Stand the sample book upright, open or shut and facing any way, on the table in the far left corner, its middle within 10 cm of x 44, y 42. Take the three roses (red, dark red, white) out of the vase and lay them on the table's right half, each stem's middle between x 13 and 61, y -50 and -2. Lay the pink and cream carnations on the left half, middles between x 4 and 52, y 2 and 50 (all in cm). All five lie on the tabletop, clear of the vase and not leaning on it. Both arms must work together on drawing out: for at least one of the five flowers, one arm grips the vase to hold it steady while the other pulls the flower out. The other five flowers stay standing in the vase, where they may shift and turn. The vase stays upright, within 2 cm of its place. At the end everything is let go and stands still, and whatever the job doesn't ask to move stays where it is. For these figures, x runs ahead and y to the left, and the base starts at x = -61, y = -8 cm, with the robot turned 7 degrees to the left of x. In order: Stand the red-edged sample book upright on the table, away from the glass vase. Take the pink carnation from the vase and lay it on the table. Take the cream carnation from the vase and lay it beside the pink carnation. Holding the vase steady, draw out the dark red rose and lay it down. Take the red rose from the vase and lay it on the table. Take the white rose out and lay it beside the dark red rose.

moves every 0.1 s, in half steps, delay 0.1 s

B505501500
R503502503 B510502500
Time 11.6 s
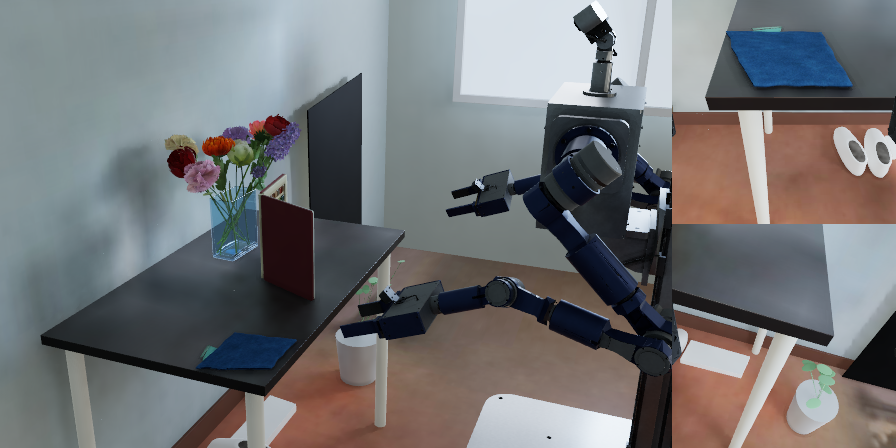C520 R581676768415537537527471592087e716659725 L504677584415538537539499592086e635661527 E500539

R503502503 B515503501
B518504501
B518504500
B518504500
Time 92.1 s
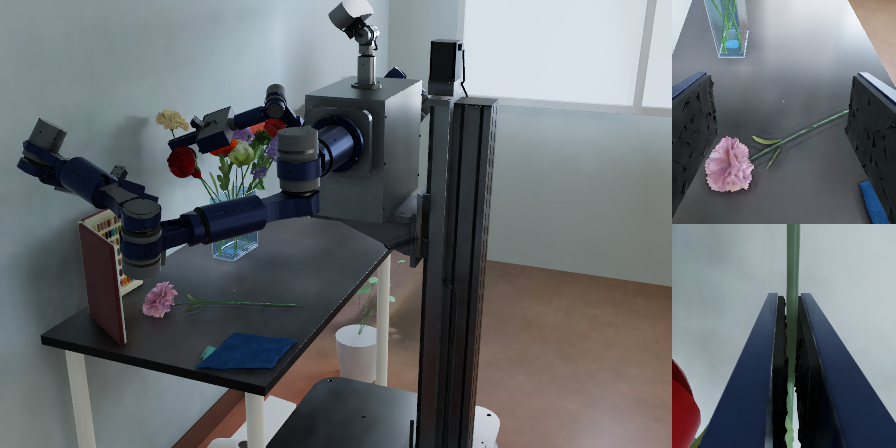C520 R381623744407534509500475597003e493645772 L393626626540546579589499455051e418603525 E500539

R492482497
R492482497e488494485
R489478494e483492483
R488476492
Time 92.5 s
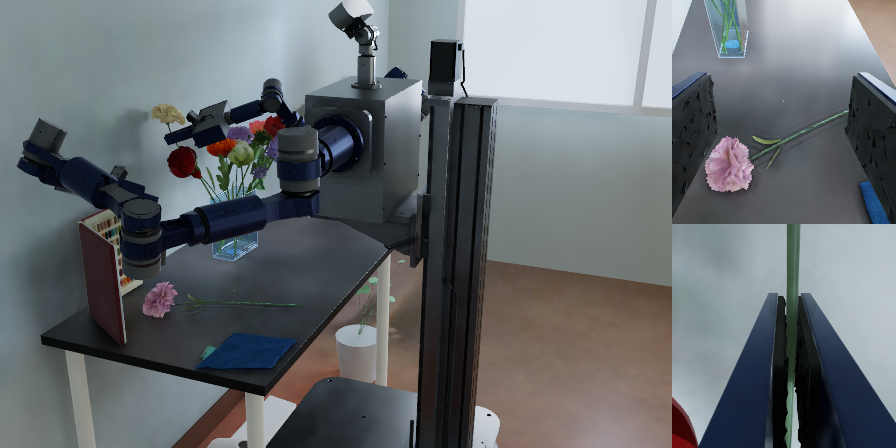C520 R378619742406534509500475597003e490642769 L393626626540546579589499455051e418603525 E500539

R489476494
R492482497
R492482497
R491478495
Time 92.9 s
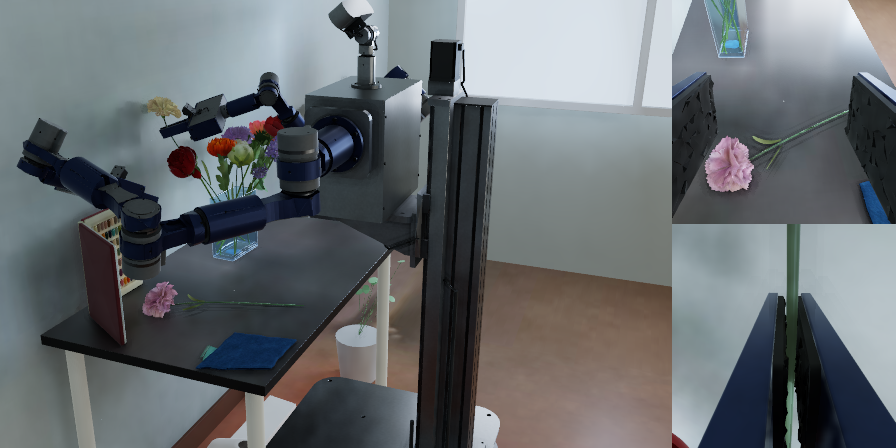C520 R377615742407534509500475597003e486639768 L393626626540546579589499455051e418603525 E500539

R491474493
R489474494
R493482494
R494484496
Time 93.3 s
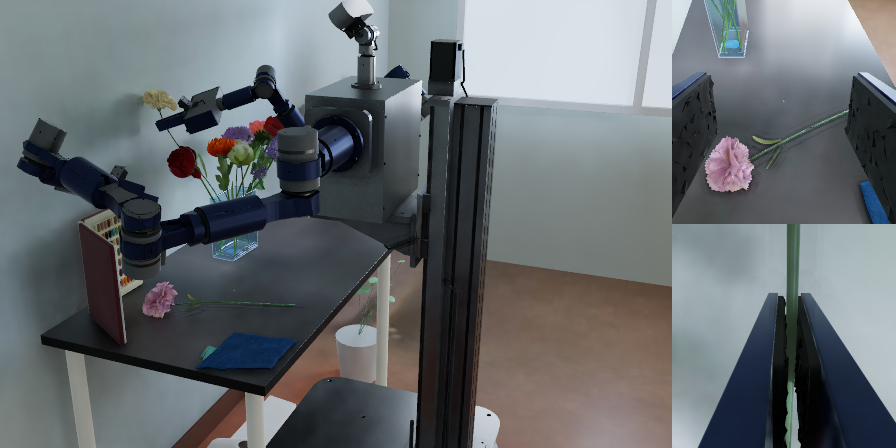C520 R375610740406534509500475597003e483635766 L393626626540546579589499455051e418603525 E500539

R491478495
R491474493
R491474493
R494482496
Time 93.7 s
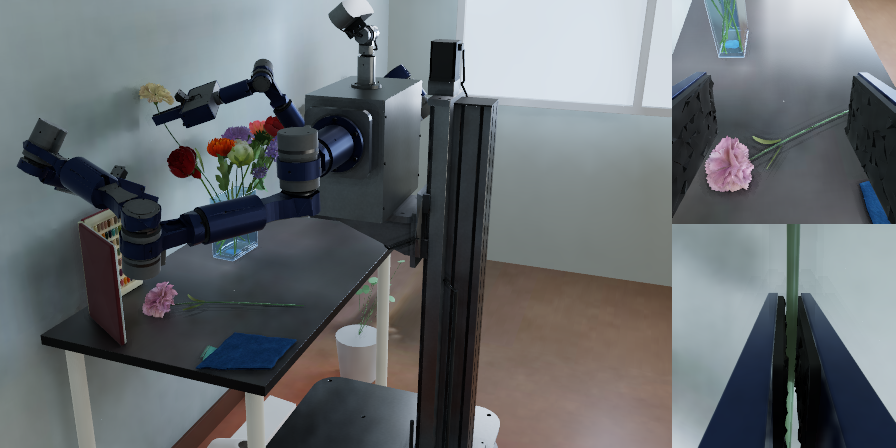C520 R373605739406534509500475597003e480632765 L393626626541546579589499455051e418603525 E500539

R496482495
R493476494
R491474493
R493474492
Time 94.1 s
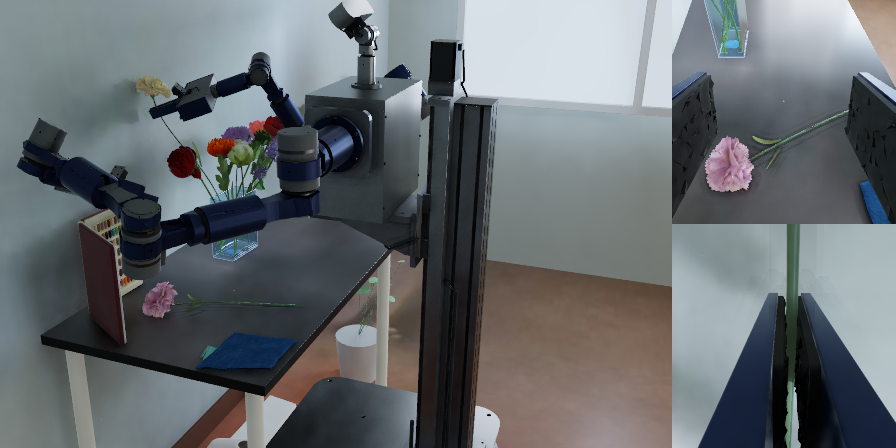C520 R372601738407534509501475597003e478628763 L393626626541546579589499455051e418603525 E500539

R496482495
R494480496
R494476496
R493472494
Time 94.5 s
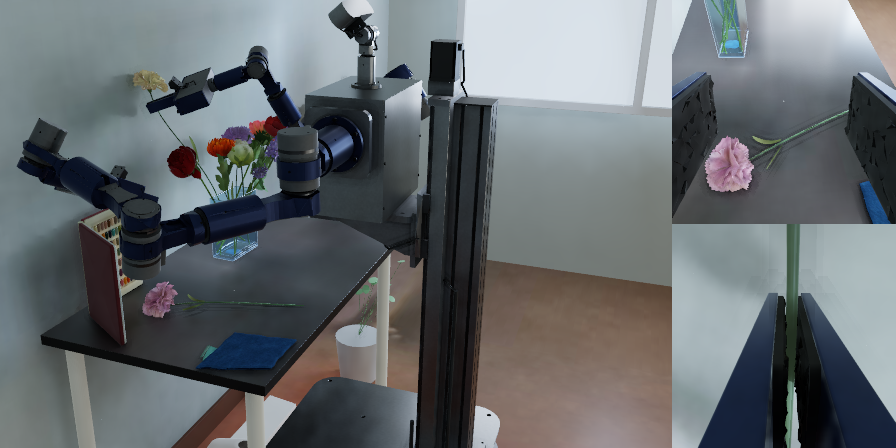C520 R370596737407535509500475597003e475625761 L393626626541546579589499455051e418603525 E500539

R493472494e489484483
R497482497e492492486
R495484498
R495476498
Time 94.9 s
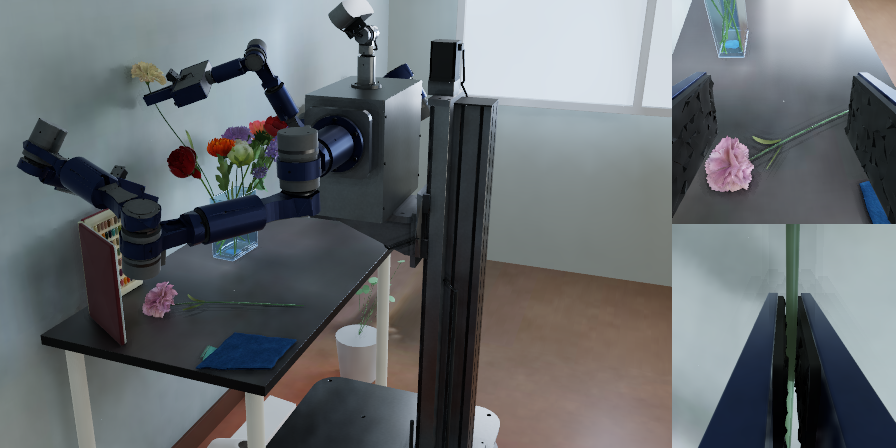C520 R369592736407535509500474597003e473621759 L393626626541546579589499455051e418603525 E500539

R495476498
R497488499
hold
hold
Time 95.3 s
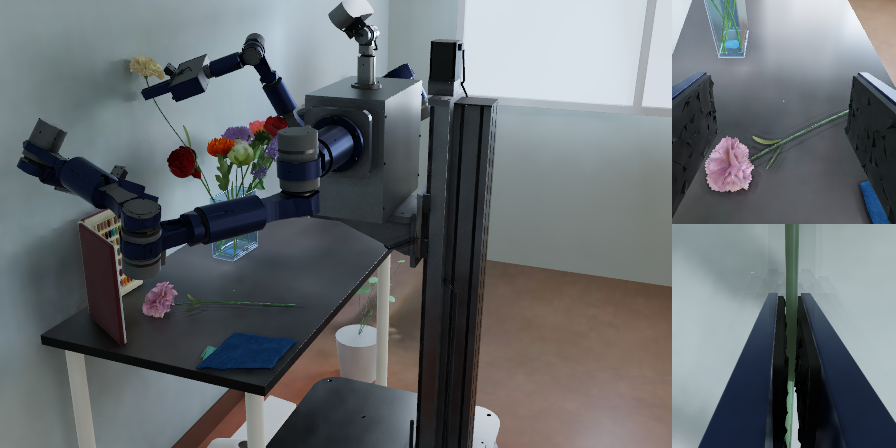C520 R369589736407534509500474597003e472618758 L393626626541546579589499455051e418603525 E500539

hold
R497488497
R494478496
R494472496
R495482498
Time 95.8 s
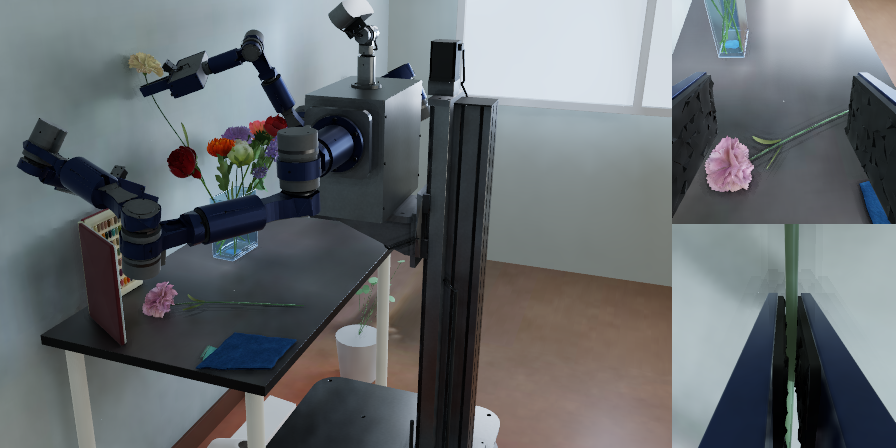C520 R368585735407535509500474597003e471615757 L393626626541546579589499455051e418603525 E500539

R504492488500500496500
R513496478501500491500
R510496483502500493500
R510506487502500493500
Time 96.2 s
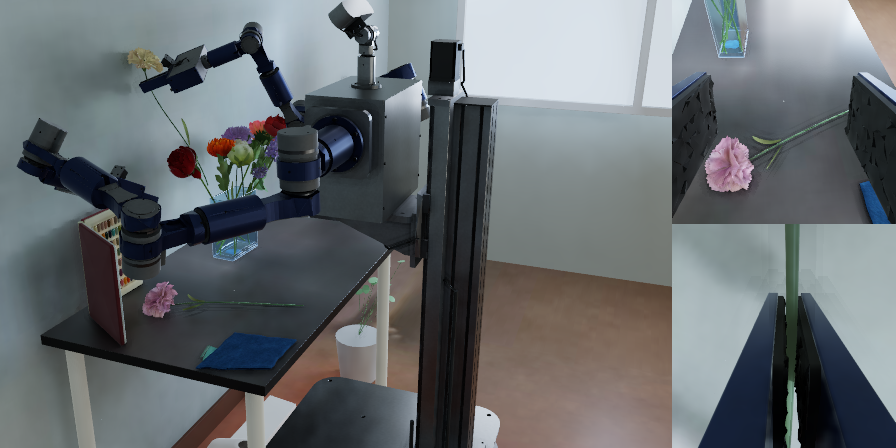C520 R369583732408538509499474597003e470612755 L393626626541546579589499455051e418603525 E500539

R514516486501498491500
R515516483501498491500
R517516483501500491500
R518516484501500491500
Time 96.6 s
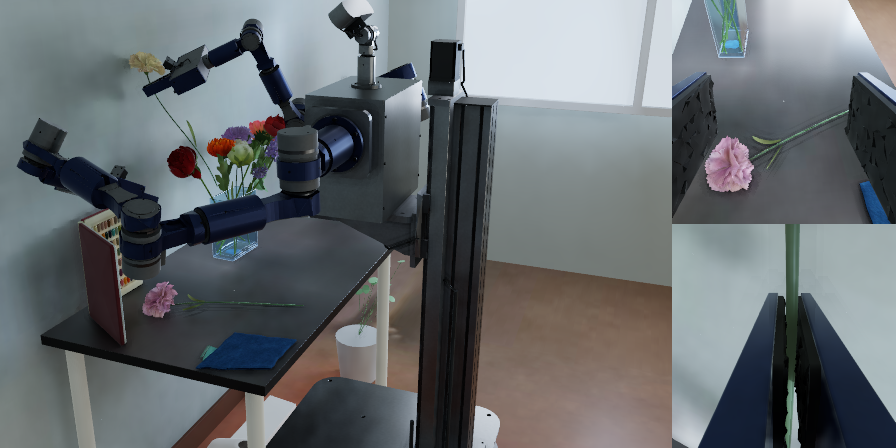C520 R372586729411544509497474597003e469610753 L393626626541546579589499455051e418603525 E500539

R516516485501500491500
R514514486502500493500
R514516486502498493500
R516518485501498491500
